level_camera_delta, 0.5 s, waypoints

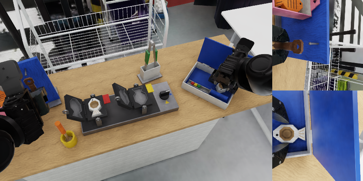R 353 713 503, 25 91 32, 79 0 -61, 48. L -317 557 375, -32 61 73, 91 0 40, 17. Camera 835, 0 83 56, 100 0 0

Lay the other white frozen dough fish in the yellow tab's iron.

R500501500500500501457 L495497500501499500483
